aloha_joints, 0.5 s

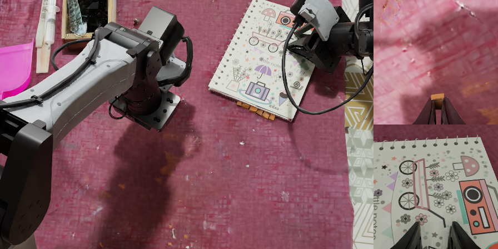R joints 5 124 79 -12 -38 -46, 487 -145 25, 38 64 -67, 87 -49 3, 29. L joints -27 114 81 -58 0 4, 327 120 32, 0 0 -100, -51 -86 0, 8. Camera 1 -2 840, 36 7 -93, 2 -100 -6
[-0.468, 1.985, 1.421, -1.006, 0.003, 0.064, 0.09, 0.079, 2.168, 1.383, -0.217, -0.655, -0.801, 0.29]

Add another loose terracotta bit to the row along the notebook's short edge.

[-0.573, 2.036, 1.507, -1.029, -0.014, 0.439, 0.00, 0.091, 2.187, 1.342, -0.226, -0.632, -0.811, 0.30]
